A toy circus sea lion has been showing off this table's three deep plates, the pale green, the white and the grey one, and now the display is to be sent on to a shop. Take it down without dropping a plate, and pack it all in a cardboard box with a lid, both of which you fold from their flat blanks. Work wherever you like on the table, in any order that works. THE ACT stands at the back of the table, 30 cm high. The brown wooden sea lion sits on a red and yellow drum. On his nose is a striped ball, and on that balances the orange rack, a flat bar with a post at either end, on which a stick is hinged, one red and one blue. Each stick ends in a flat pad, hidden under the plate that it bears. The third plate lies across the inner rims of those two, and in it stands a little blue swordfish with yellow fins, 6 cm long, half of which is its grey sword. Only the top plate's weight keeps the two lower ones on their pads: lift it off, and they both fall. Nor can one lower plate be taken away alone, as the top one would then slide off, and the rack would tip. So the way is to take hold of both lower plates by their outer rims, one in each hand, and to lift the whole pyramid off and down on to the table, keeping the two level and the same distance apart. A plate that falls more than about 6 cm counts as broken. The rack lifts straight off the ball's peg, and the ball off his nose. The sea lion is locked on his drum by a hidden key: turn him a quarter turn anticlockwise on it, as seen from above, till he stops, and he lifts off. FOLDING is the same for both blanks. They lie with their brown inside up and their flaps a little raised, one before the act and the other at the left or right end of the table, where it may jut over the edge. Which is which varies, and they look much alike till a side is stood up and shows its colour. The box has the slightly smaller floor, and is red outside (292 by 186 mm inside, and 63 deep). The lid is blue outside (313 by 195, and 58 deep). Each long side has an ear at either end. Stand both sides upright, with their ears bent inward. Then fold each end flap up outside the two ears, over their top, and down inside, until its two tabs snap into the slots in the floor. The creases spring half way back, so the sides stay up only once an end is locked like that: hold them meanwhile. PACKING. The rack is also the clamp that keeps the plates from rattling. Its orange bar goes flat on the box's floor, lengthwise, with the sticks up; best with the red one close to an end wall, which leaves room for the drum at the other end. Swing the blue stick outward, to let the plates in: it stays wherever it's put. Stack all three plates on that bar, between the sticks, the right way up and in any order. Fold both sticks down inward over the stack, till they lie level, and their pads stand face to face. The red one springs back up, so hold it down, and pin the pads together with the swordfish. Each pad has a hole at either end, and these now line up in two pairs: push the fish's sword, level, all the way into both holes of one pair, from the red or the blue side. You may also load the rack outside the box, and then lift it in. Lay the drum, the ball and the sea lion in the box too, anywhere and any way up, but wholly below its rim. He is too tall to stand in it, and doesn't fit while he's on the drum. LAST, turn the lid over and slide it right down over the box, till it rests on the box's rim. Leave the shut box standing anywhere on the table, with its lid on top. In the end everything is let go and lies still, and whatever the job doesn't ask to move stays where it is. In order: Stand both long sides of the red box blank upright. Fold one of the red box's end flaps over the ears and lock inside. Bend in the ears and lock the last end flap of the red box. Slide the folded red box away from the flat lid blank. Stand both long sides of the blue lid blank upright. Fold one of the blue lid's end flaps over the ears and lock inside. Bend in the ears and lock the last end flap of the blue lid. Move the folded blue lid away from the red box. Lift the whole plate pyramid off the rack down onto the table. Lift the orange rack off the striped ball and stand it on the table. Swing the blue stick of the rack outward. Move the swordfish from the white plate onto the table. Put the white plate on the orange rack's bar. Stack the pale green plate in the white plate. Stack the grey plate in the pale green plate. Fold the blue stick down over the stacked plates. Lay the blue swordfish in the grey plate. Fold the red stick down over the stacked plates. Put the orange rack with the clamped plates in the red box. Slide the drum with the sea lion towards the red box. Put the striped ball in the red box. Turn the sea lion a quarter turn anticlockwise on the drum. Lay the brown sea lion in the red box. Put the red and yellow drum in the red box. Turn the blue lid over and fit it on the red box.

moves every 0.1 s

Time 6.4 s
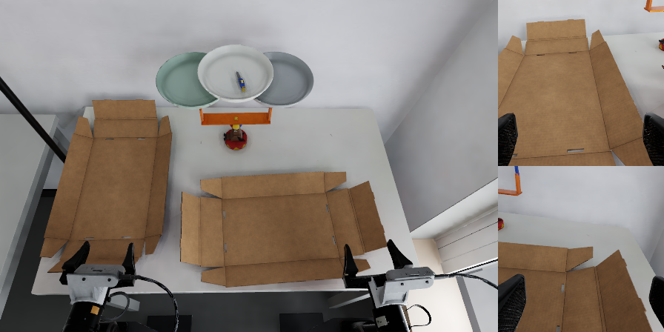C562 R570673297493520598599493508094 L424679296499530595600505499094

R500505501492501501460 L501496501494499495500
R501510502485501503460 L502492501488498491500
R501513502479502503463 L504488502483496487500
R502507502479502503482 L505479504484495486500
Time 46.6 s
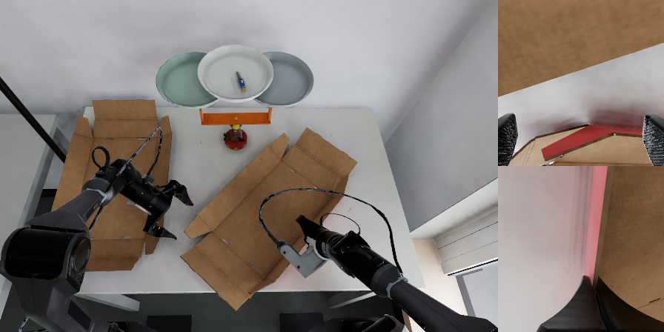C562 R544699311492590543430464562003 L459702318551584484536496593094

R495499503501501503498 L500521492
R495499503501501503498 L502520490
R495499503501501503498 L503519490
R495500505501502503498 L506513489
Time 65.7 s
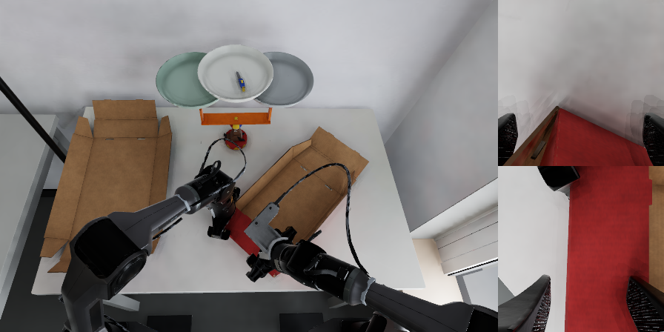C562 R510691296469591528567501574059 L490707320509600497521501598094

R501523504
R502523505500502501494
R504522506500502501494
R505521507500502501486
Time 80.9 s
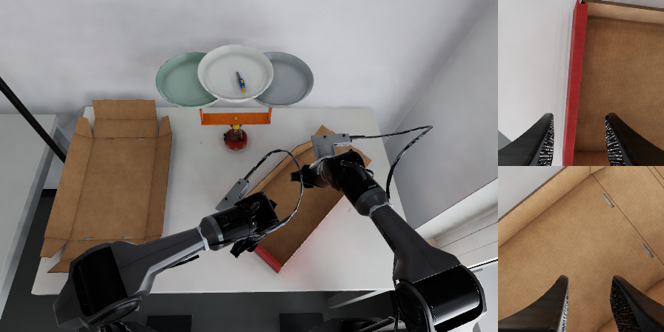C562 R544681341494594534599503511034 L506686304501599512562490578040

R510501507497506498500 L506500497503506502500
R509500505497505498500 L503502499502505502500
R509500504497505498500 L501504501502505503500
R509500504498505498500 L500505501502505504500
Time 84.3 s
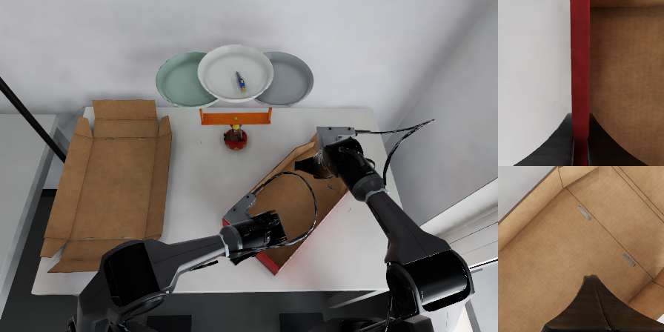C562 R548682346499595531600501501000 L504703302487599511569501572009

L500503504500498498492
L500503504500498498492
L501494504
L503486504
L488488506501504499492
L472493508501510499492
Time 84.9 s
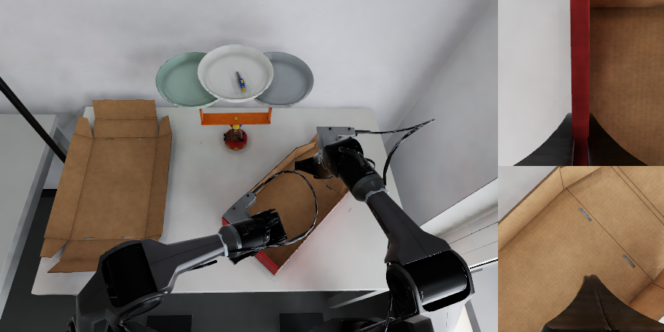C562 R548682346499595531600501501000 L502701302486598511571502570009

L470497508501511498492
L468499512501514498492
L466500513502517497492
L473500511502514497492
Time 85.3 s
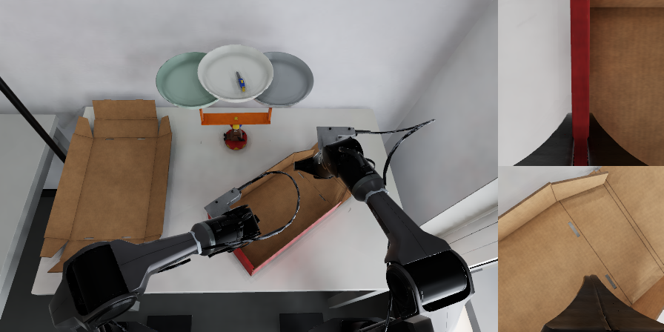C562 R548682346499595531600501501000 L489700304488599512581503559009

L472501512502516497492
L469502515502517497492
L479502513502514497492
L478502514502515497492
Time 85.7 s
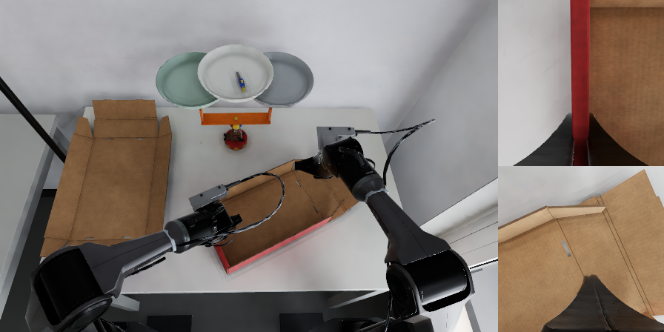C562 R548682346499595531600501501000 L479700307490599514590503544009

L475503515502517497492
L469504518501521498492
L468505519501522498492
L481504514501515497492
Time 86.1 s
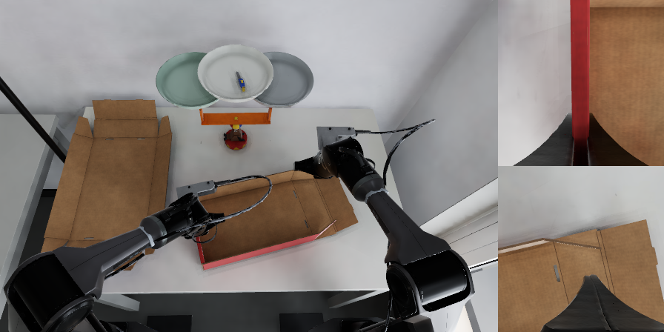C562 R548682346499595531600501501000 L468700312493599515597504524009

L484505513501514497492
L486505513501513497492
L485505513501514497492
L491505510501509497492
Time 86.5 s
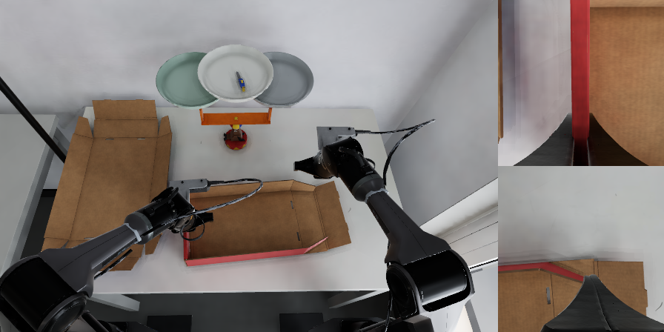C562 R548682346499595531600501501000 L462700315495599515599503511009

L494504509501508497492
L495504510502506497492
L497504509502505497492
L500507507502502497492
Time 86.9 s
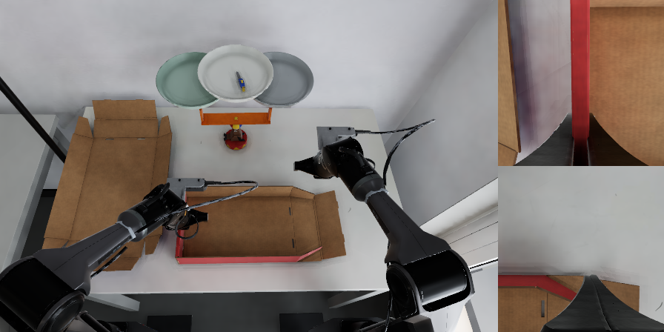C562 R548682346499595531600501501000 L459701316496599515600503502009

L502510505502500497492
L503512504501500496492
L503513504501499497492
L503514504501499497492
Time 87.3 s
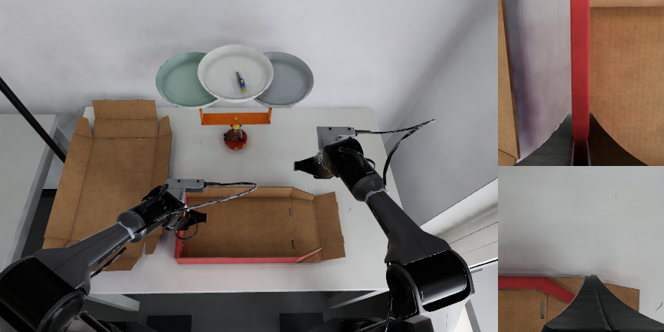C562 R548682346499595531600501501000 L459702317497599516600502501009

L503514503
L503512503
L503511502
L502511502
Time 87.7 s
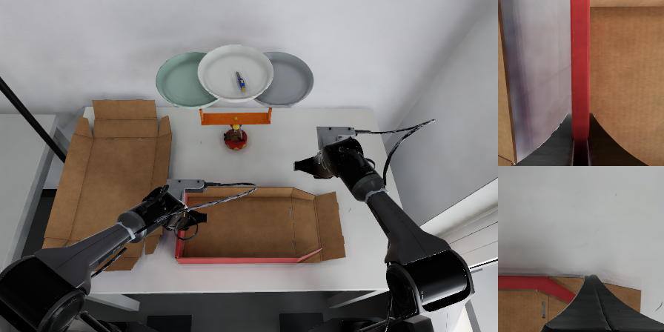C562 R548682346499595531600501501000 L459703317498599517600502501009

L502511502
L502511502
L502510502
L502510502
L502511502
L502511502
L502510502
L502510502
L502511502
L502511502
R499515501 L502511502
R498530501 L502510502
R498529501 L502510502
R496536502 L502510502
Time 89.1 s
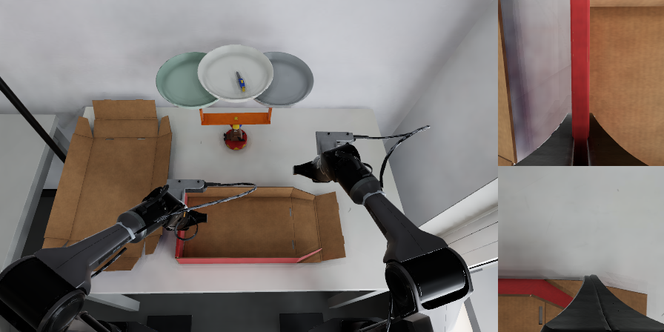C562 R548687345499595531600501501000 L459703317498599517600502501009

R495541502 L502510502
R495544502 L502510502
R495543502 L502510502
R495528492 L502510502
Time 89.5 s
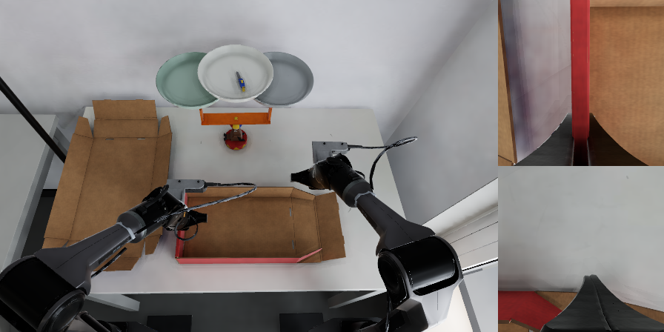C562 R548699346500595531600501500000 L459703317498599517600502501009

R495515481 L502510502
R494508476 L502510502
R494503476 L502510502
R492503477 L502510502
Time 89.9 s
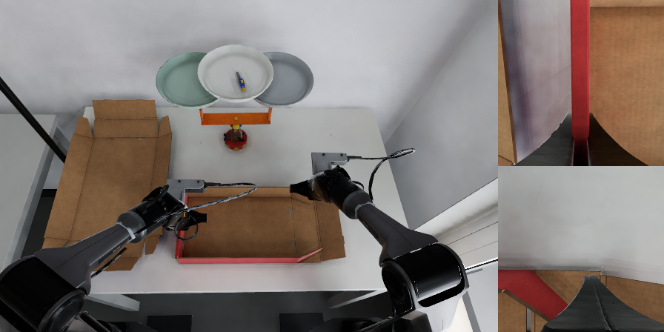C562 R548701339500595531600500500000 L459703317498599517600502501009

R490505476 L502510502
R487505477 L502510502
R485506479 L502510502
R485506483 L502510502
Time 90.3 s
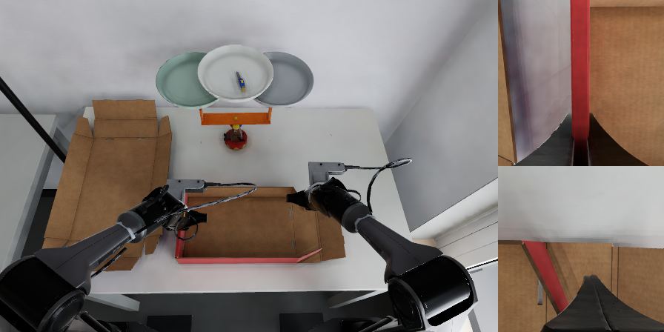C562 R545701332500595532600500500000 L459703317498599517600502501009

R485506486 L502510502
R498491494 L502510502
R510476502 L502510502
R512466492 L502510502
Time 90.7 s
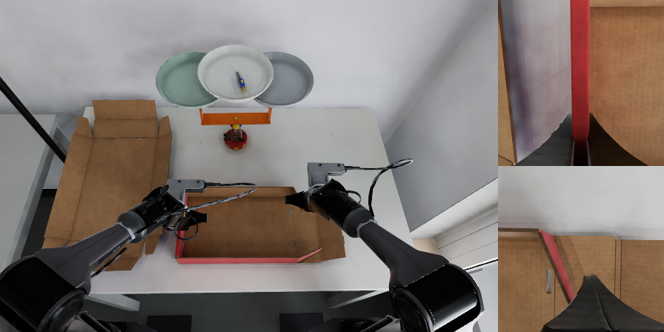C562 R544695331499594533600501500000 L459703317498599517600502501009

R509462480 L502510502
R505478465 L502510502
R503495458497500500500 L502510502
R501508458496500499500 L502510502
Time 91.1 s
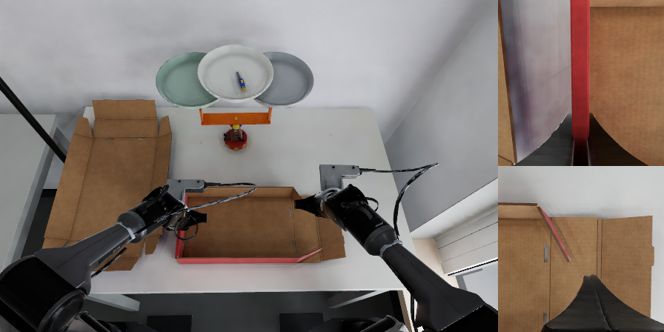C562 R547686322498594534600502500000 L459703317498599517600502501009

R501512456496500499500 L502510502
R501512455496499499500 L502510502
R501511460497499498500 L502510502
R502511460496499498500 L502510502
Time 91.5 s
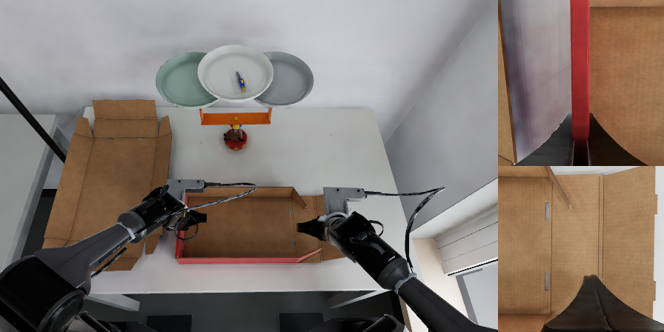C562 R547686308497594534600503500000 L459703317498599517600502501009

R503511458496500497500 L502510502
R503512461496500497500 L502510502
R504514460496500497500 L502510502
R505517459495500496500 L502510502
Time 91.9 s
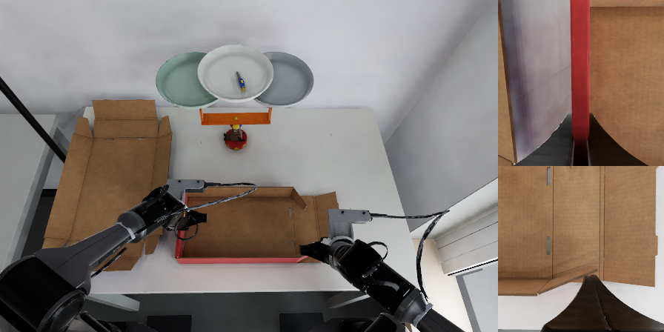C562 R548686297496594534600505499000 L459703317498599517600502501009

R506517464495499495500 L502510502
R506530475495500495500 L502510502
R506542485496500495500 L502510502
R504545490497499495500 L502510502
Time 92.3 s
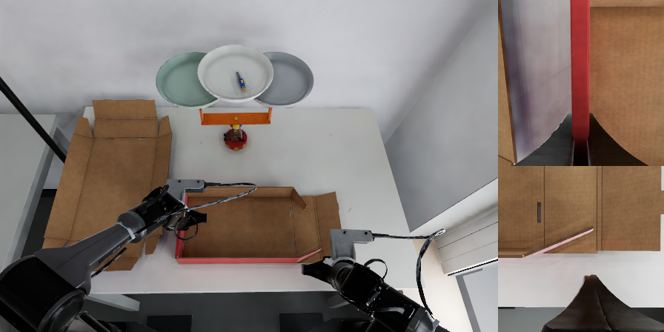C562 R549693288496594533600505499000 L459703317498599517600502501009

R502540495497498495500 L502510502
R502535497497498495500 L502510502
R500525508497498495500 L502510502
R498517519497498495500 L502510502
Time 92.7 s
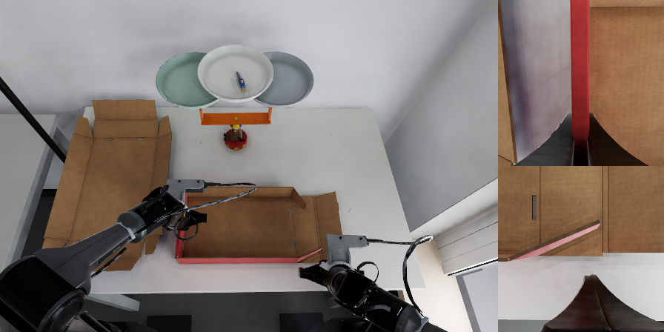C562 R548700289495594534600506498000 L459703317498599517600502501009

R498512523497498494500 L502510502
R498509523497497495500 L502510502
R496509521497498495500 L502510502
R495510521496498495500 L502510502
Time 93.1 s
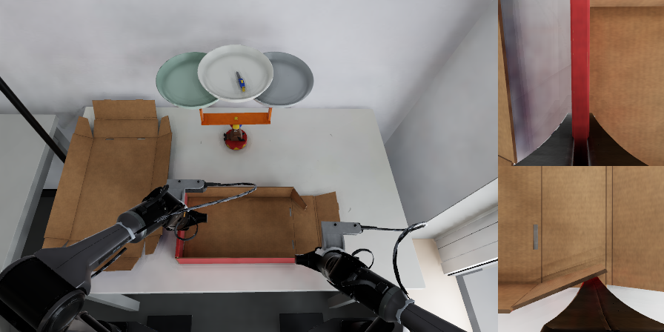C562 R547701296497594534600504498000 L459703317498599517600502501009

R491510519496498496500 L502510502
R489510518496498496500 L502510502
R487509514497498497500 L502510502
R487509511497498497500 L502510502
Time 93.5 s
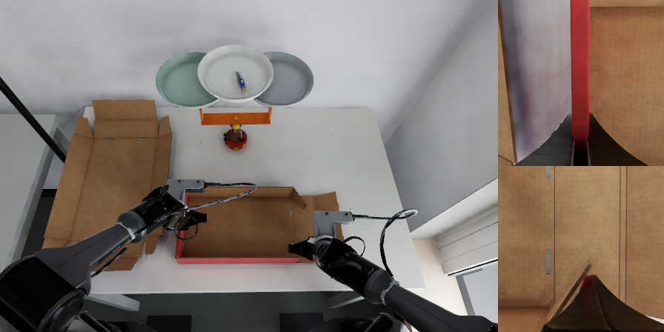C562 R544701302498594533600503499000 L459703317498599517600502501009

R501494503497499497500 L502510502
R515479496497499497500 L502510502
R518469495492496500500 L502510502
R515466497486494504500 L502510502
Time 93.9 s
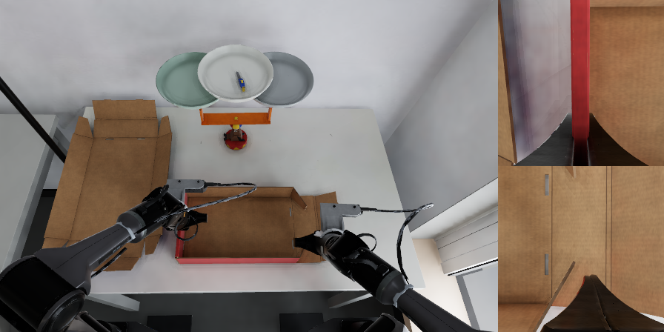C562 R546693303497594534600504499000 L459703317498599517600502501009

R512475502485492507500 L502510502
R512484504486491508500 L502510502
R515496505488492509500 L502510502
R516503507490492510500 L502510502
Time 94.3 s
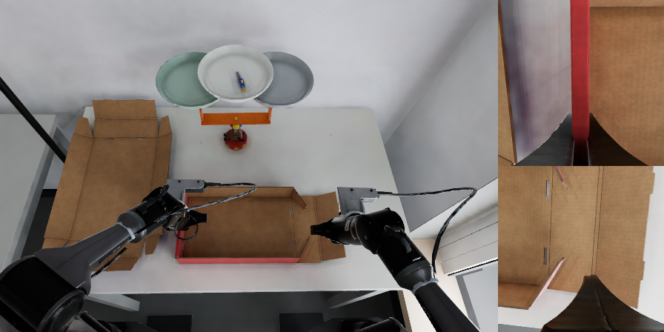C562 R553683306485596522599514505000 L459703317498599517600502501009

R516508509492493512500 L502510502
R516511511493493513500 L502510502
R516510511494493515500 L502510502
R514509511495494515500 L502510502
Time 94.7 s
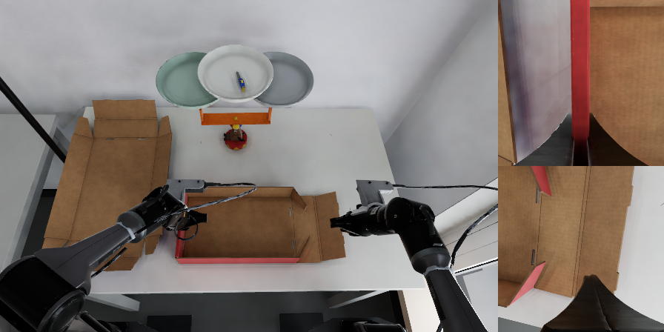C562 R561683309473595519596525510000 L459703317498599517600502501009

R509508509496495514500 L502510502
R504509508497496513500 L502510502
R501509506498497512500 L502510502
R499509505498498511500 L502510502
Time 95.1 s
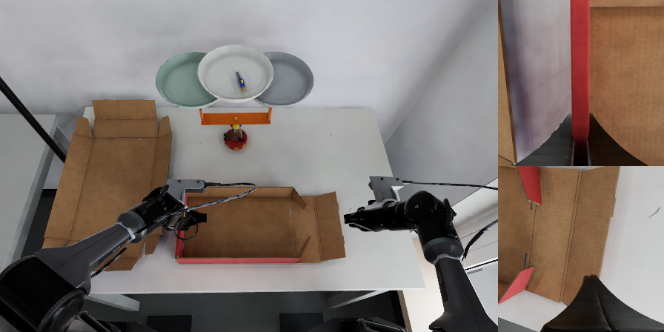C562 R566684312466592520594532514000 L459703317498599517600502501009

R498508505498498511500 L502510502
R497508505497499511500 L502510502
R496507504497499511500 L502510502
R496507504497499511500 L502510502
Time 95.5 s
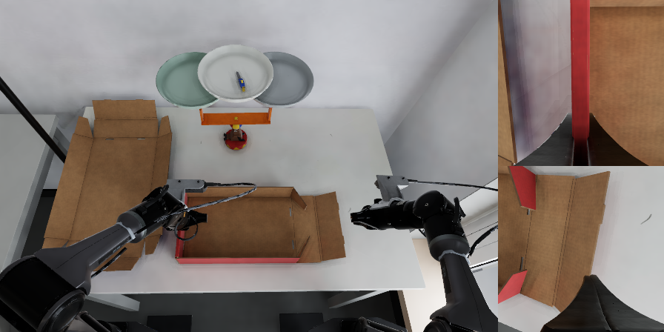C562 R569685314463590522593535516000 L459703317498599517600502501009

R494506503497498511500 L502510502
R491506502497499510500 L502510502
R489505501496499509500 L502510502
R488505500496499509500 L502510502
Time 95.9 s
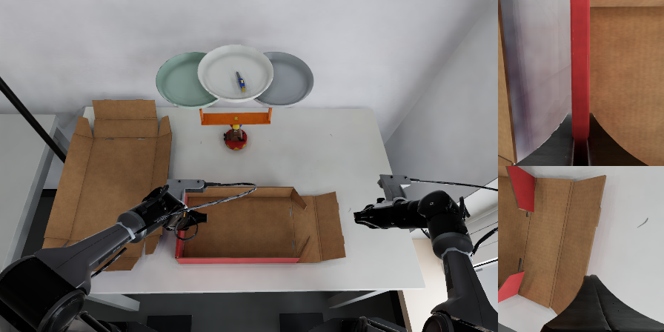C562 R570685315461589522592536517000 L459703317498599517600502501009

R488505500495500509500 L502510502
R488505499495500508500 L502510502
R488505499495500508500 L502510502
R488506499495500508500 L502510502
R488506499496500508500 L502510502
R488506499496500508500 L502510502
R488506499495500508500 L502510502
R488506499495500508500 L502510502
R488505499496500508500 L502510502
R488505499496500508500 L502510502
R489507500496500509500 L502510502
R494512503498499511500 L502510502
R500518505500499514500 L502510502
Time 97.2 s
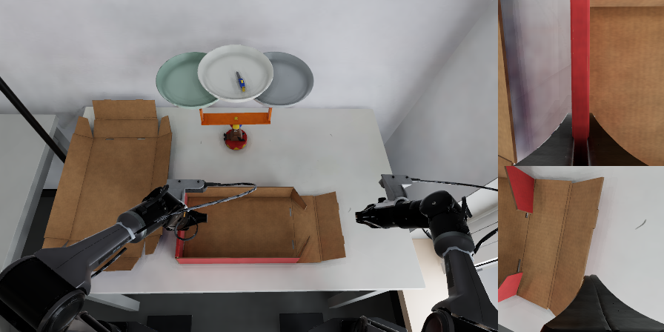C562 R572685315459588523591537518000 L459703317498599517600502501009

R504522507502500515500 L502510502
R505522507503501515500 L502510502
R501518506503501513500 L502510502
R495512503501501511500 L502510502
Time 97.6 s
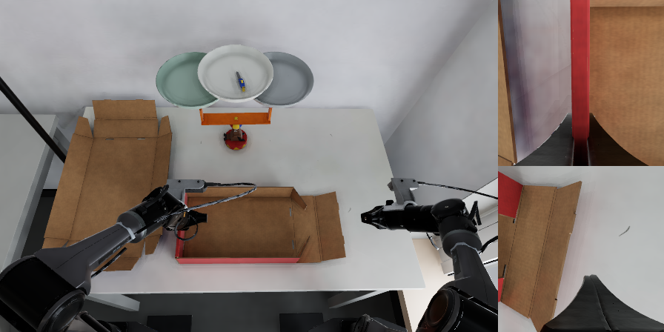C562 R577690317454585527589541520000 L459703317498599517600502501009

R490508501499501510500 L502510502
R487506500497501510500 L502510502
R486506499497501510500 L502510502
R486506499497501510500 L502510502
R487506499497501510500 L502510502
R487506500497501510500 L502510502
R487505500497500510500 L502510502
R486505500497500510500 L502510502
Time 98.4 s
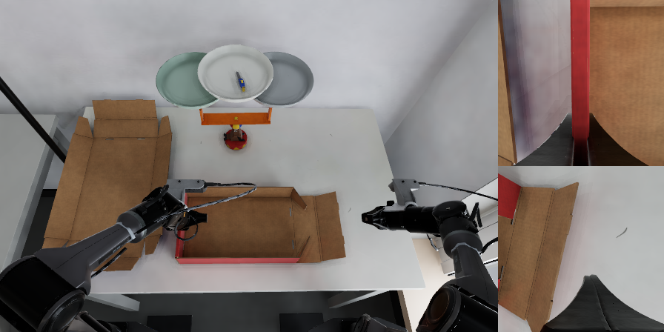C562 R577691318454584529588542521000 L459703317498599517600502501009

R487505500497501510500 L502510502
R487505500497501510500 L502510502
R487505500497501510500 L502510502
R486505499497501510500 L502510502
R486505499497501510500 L502510502
R483519499499501511500 L502510502
R479534498500501512500 L502510502
R478541498501501512500 L502510502
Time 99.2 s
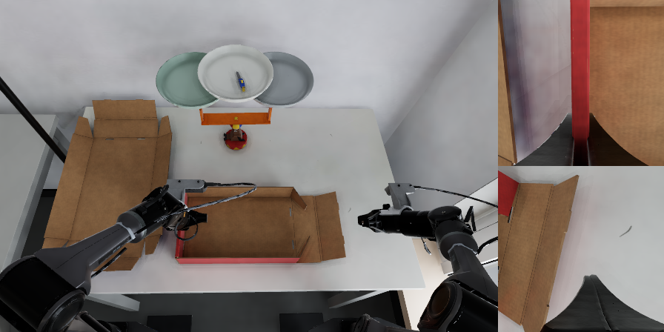C562 R576696317452582530587543522000 L459703317498599517600502501009

R477539497500502511500 L502510502
R476534495500502509500 L502510502
R471527494498502509514 L502510502
R466521493498501509506 L502510502
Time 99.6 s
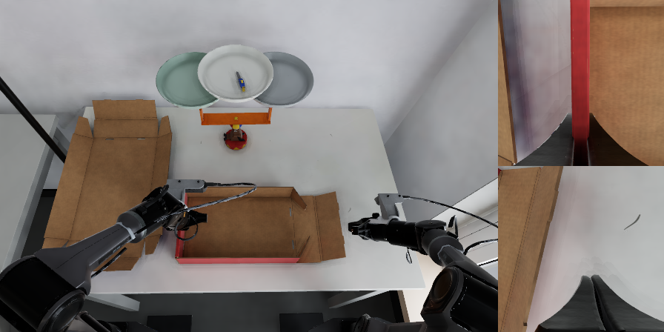C562 R573705317452581533588543521004 L459703317498599517600502501009

R458513494497500510500 L502510502
R453507495497500510500 L502510502
R460493497497499512500 L502510502
R470480498498498514500 L502510502
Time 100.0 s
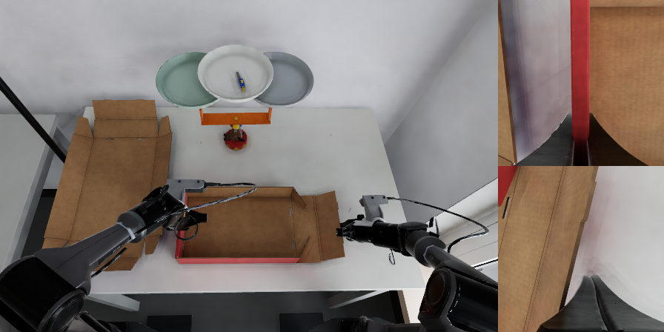C562 R564707316450580533587544522002 L459703317498599517600502501009

R474474497499497517508 L502510502
R473472497500495519508 L502510502
R471475494500494520520 L502510502
R471478492501494520516 L502510502
